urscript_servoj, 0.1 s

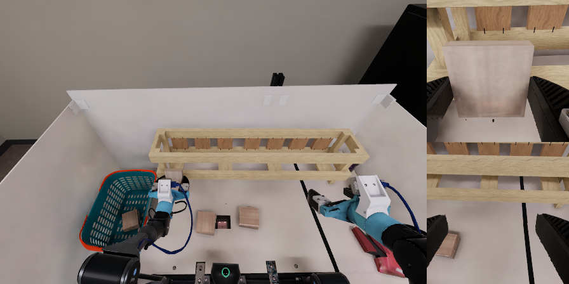R joints -1 40 -68 1 70 0, 203 -276 495, 79 4 -61, 4 -100 -1, 95. L joints -8 83 -20 -6 -42 4, 383 257 290, 96 -4 -29, -5 -100 -2, 77. Camera -49 71 1009, 67 1 -74, -1 -100 -2
servoj([-0.0102, 0.6906, -1.1801, 0.0199, 1.2159, 0.0026]) # right
rq_move(0) # right
servoj([-0.1391, 1.4458, -0.3448, -0.1003, -0.7339, 0.0627]) # left
rq_move(49) # left

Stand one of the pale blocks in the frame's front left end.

servoj([-0.1430, 1.4466, -0.3662, -0.1029, -0.7420, 0.0582]) # left
rq_move(159) # left
